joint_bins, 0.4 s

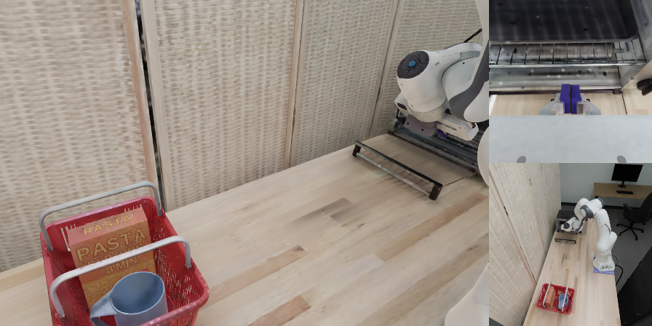R joints -33 25 -12 -127 -96 153 3, 391 -435 115, -1 -70 -71, -100 2 0, 0. Camera -77 519 560, 72 -47 -51, -55 -84 1

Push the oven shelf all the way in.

129 128 127 128 129 128 127 0
